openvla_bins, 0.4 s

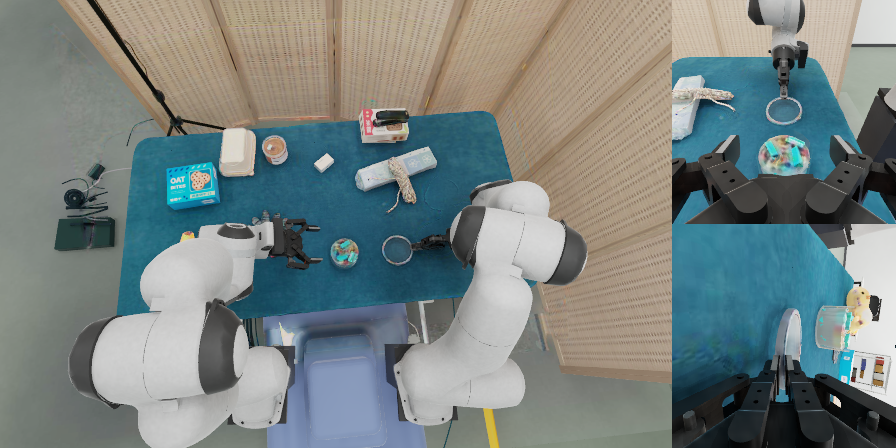R 270 76 1179, -88 23 41, -46 -24 -85, 5. L -52 60 1034, 90 5 43, 9 94 -32, 85. Camera 1170, 0 -32 -95

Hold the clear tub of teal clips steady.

128 128 127 128 128 128 51 128 128 128 128 128 128 255
